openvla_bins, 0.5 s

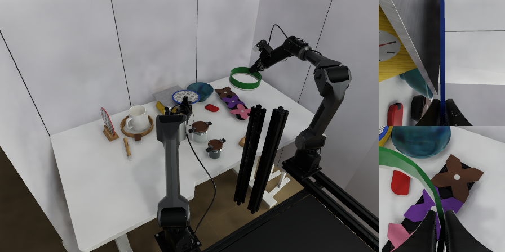R 291 -264 1242, -59 28 76, 56 -54 63, 6. L -2 -109 1279, 24 -57 79, 2 -81 -59, 3. Camera 848, 0 -75 -66

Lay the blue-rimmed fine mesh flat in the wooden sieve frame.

128 128 128 128 128 128 0 90 127 111 128 113 112 1
